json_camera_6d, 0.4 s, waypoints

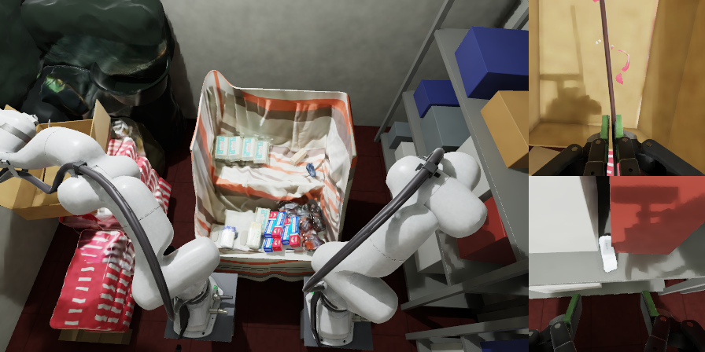R 756 104 1272, 65 42 63, -6 85 -52, 70. L -878 -73 1226, -2 39 92, 96 -24 12, 10. Camera 1240, 0 -51 -86
{"right": {"position": [0.756, 0.104, 1.272], "rotation": [0.754, -0.303, -0.583, -0.057, 0.854, -0.518], "gripper": 0.070}, "left": {"position": [-0.878, -0.073, 1.226], "rotation": [-0.270, -0.891, 0.366, 0.963, -0.241, 0.124], "gripper": 0.010}}

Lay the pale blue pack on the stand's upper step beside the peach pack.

{"right": {"position": [0.826, 0.175, 1.383], "rotation": [0.729, -0.392, -0.561, 0.069, 0.858, -0.509], "gripper": 0.071}, "left": {"position": [-0.896, 0.015, 1.383], "rotation": [-0.253, -0.899, 0.357, 0.967, -0.221, 0.128], "gripper": 0.000}}
